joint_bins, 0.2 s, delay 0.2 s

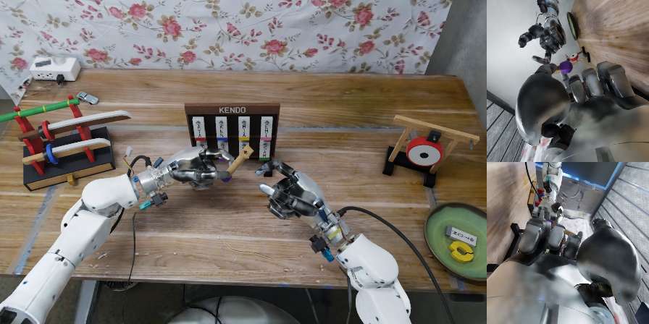R joints -75 -22 -6 -103 37 12 36, 427 -67 249, 5 79 61, -93 -18 31, 32, tips 29 -137 246, 30 -179 245, 29 -143 144, 51 -138 138, 63 -148 117. L joints 43 30 27 -77 -29 -12 -46, 489 -2 189, -43 -90 9, 82 -43 -37, 10, tips -39 159 225, -39 181 226, -14 157 133, 6 160 130, 24 168 117. Camera 32 -28 877, 57 0 -82, -1 -100 0

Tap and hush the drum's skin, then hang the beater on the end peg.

138 127 125 139 135 125 146 92 128 128 128 128 128 128 128 128 128 128 128 128 128 128 128 130 138 126 111 111 164 125 0 128 128 128 128 128 128 128 128 128 128 128 128 128 128 128
